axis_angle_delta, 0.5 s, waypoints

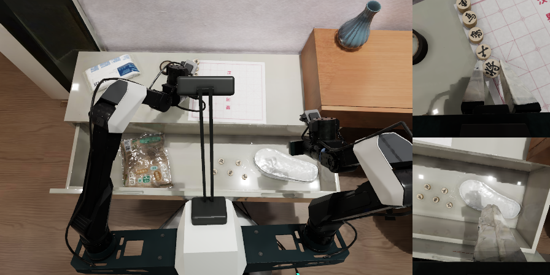R 236 -318 371, 48 4 -88, 9 -100 0, 0. L 499 42 324, 64 -31 -70, -44 -90 -1, 24. Camera -27 -2 1230, 32 0 -95, -4 -100 -1

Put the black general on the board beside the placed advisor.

right position: 0.0 0.0 0.0; rotation: -0.64 -0.68 0.36 0.1
left position: 0.1 -0.2 -1.1; rotation: -0.81 -0.57 0.16 0.7; gripper: 1.6
